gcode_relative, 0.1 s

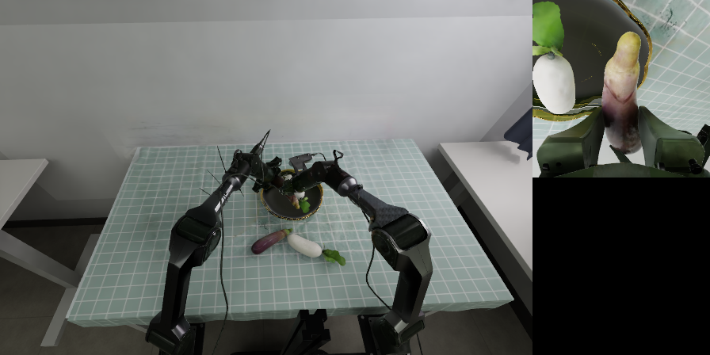R 433 -43 147, 36 41 -84, -48 85 21, 33. L 485 1 142, 37 -42 -83, -54 63 -56, 39. Camera -99 53 855, 64 -2 -77, -4 -100 0

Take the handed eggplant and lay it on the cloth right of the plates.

T1 G91 G1 X0.1 Y-0.2 Z-1.5 A0.0 B0.3 C-0.1 S28.3
T2 G91 G1 X0.1 Y-0.9 Z1.1 A-0.2 B0.0 C0.1 S68.1
